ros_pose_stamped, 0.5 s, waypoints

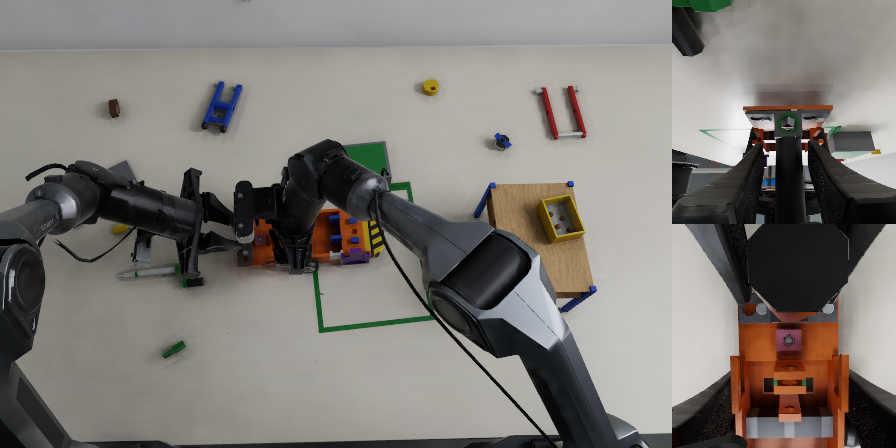R 346 79 30, -1 29 -96, 100 8 1, 80. L 339 152 65, 3 -71 -71, 100 6 -2, 37. Camera 3 3 850, 41 -1 -91, -2 -100 0
right_pose: {position: {x: 0.3456, y: 0.0791, z: 0.0297}, orientation: {x: -0.672, y: -0.726, z: -0.103, w: 0.103}}
right_gripper: {position: 0.0800}
left_pose: {position: {x: 0.3390, y: 0.1516, z: 0.0645}, orientation: {x: 0.632, y: 0.673, z: -0.270, w: 0.273}}
left_gripper: {position: 0.0368}

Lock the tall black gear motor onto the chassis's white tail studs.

right_pose: {position: {x: 0.3460, y: 0.0787, z: 0.0297}, orientation: {x: -0.672, y: -0.726, z: -0.101, w: 0.103}}
right_gripper: {position: 0.0947}
left_pose: {position: {x: 0.3386, y: 0.1810, z: 0.0946}, orientation: {x: 0.631, y: 0.674, z: -0.266, w: 0.278}}
left_gripper: {position: 0.0369}
